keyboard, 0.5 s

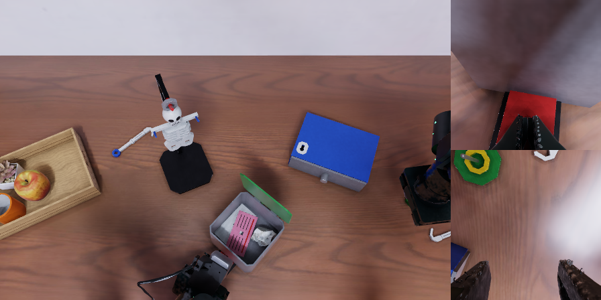R 362 675 206, 14 99 -2, 8 -3 -100, 49. L -25 777 110, 43 58 69, 85 0 -53, 0. Camera 803, -1 90 44, 100 1 0

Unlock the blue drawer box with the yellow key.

R> d47 f39 w40 k1 e12 l3 x1
